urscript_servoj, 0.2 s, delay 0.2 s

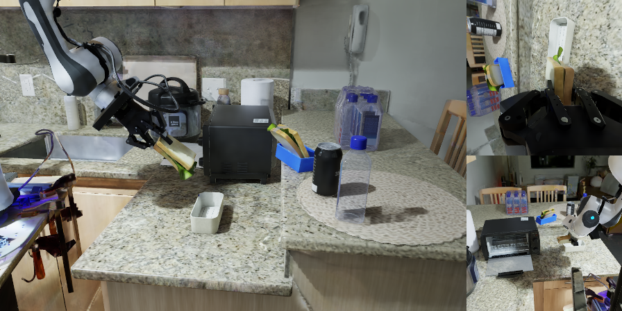R joints 22 -2 -3 -156 -122 153 56, 446 117 190, 71 -18 -68, -68 8 -73, 29. Camera 516 -901 512, 12 94 -33, 99 -12 0
servoj([0.3914, -0.0341, -0.0451, -2.7158, -2.1316, 2.6619, 0.9742])
rq_move(169)

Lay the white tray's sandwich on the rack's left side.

servoj([0.5091, -0.0217, 0.0795, -2.7329, -1.9466, 2.5029, 1.0033])
rq_move(255)
